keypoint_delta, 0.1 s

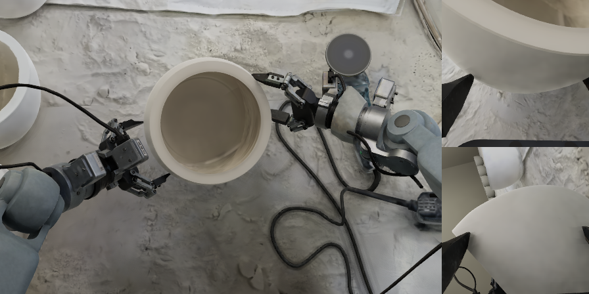R 61 1260 449, -89 27 37, 17 94 -28, 101. L -113 1269 348, 59 66 46, 49 17 -86, 101. Camera 1461, 0 96 26, 100 0 0

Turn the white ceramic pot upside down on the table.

R490496455500469480480476497 L521476474501497511516467510
